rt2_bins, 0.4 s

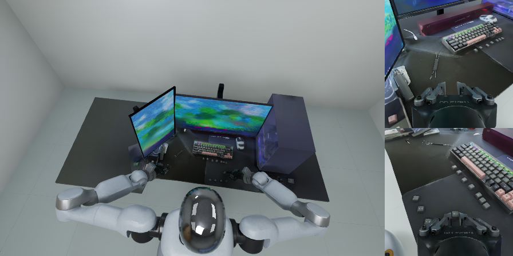R 446 -205 40, 39 60 -70, 84 -54 1, 16. L 434 205 121, 61 -47 -64, -60 -80 1, 25. Camera -105 38 1426, 55 2 -83, 8 -100 3

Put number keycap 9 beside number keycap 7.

0 102 102 127 127 128 128 234 128 128 128 128 128 128 190
